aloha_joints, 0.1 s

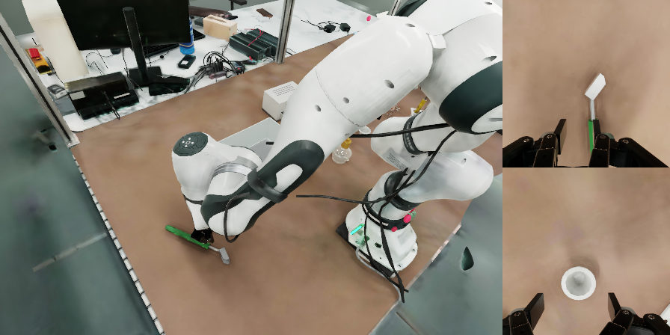R joints 75 46 -13 -81 13 125 82, 298 136 91, 1 -1 -100, -39 -92 0, 77. L joints -83 -19 142 -133 22 141 -161, 256 957 77, -9 -5 -99, -39 92 -1, 36. Camera -57 1133 788, 48 -45 -76, -62 -78 7
[-1.444, -0.331, 2.471, -2.321, 0.392, 2.461, -2.806, 0.40, 1.302, 0.805, -0.226, -1.406, 0.231, 2.179, 1.433, 0.87]

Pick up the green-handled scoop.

[-1.497, -0.329, 2.521, -2.263, 0.327, 2.464, -2.774, 0.40, 1.302, 0.805, -0.226, -1.406, 0.231, 2.179, 1.433, 0.87]
